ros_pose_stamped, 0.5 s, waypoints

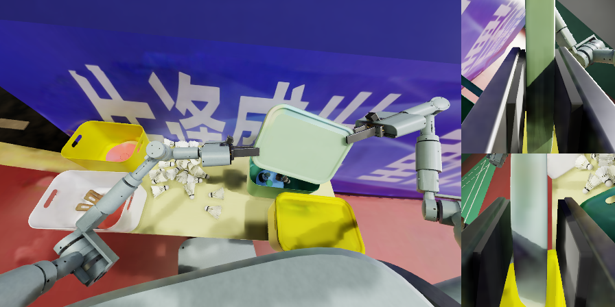R 420 -499 442, -9 95 -31, 77 -13 -62, 23. L 440 -178 401, -13 -99 5, -78 13 61, 12. Base. Head -11 58. Camera 170 -13 850, 51 -15 -85, -18 -98 6
right_pose: {position: {x: 0.4202, y: -0.4992, z: 0.4420}, orientation: {x: -0.719, y: -0.370, z: -0.219, w: 0.545}}
right_gripper: {position: 0.0226}
left_pose: {position: {x: 0.4402, y: -0.1785, z: 0.4008}, orientation: {x: 0.598, y: -0.343, z: 0.274, w: 0.671}}
left_gripper: {position: 0.0122}
base: {forward: 0.0000, left: 0.0000, turn_left: 0.000}
head: {pan: -0.193, tilt: 1.012}

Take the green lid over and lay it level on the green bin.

right_pose: {position: {x: 0.4202, y: -0.4992, z: 0.4420}, orientation: {x: -0.721, y: -0.370, z: -0.219, w: 0.544}}
right_gripper: {position: 0.0879}
left_pose: {position: {x: 0.4387, y: -0.1783, z: 0.4003}, orientation: {x: 0.594, y: -0.346, z: 0.277, w: 0.671}}
left_gripper: {position: 0.0000}
head: {pan: -0.192, tilt: 1.011}
